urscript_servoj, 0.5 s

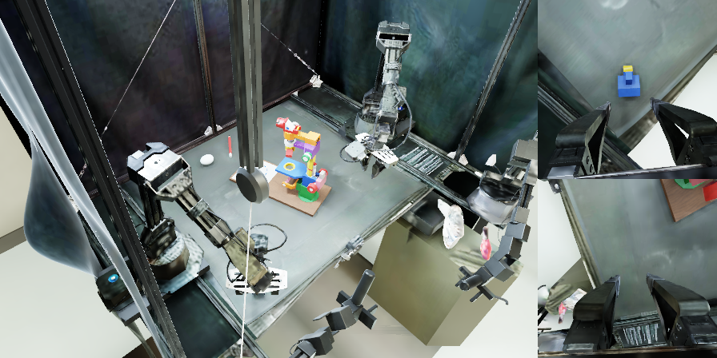R joints 37 1 20 -6 64 50, -206 -179 136, 2 10 -99, 98 -18 0, 33. L joints -75 6 31 22 67 -135, -253 333 65, 30 -27 -91, -67 -74 0, 54. Camera -682 661 1017, 54 -46 -71, -66 -75 0
servoj([0.6421, 0.0109, 0.3553, -0.0969, 1.1239, 0.8784]) # right
rq_move(115) # right
servoj([-1.3058, 0.1111, 0.5446, 0.3834, 1.1635, -2.3593]) # left
rq_move(29) # left

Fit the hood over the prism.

servoj([0.6431, 0.0128, 0.3553, -0.0965, 1.1244, 0.8788]) # right
rq_move(114) # right
servoj([-1.2833, 0.1480, 0.5903, 0.4149, 1.0714, -2.3796]) # left
rq_move(25) # left
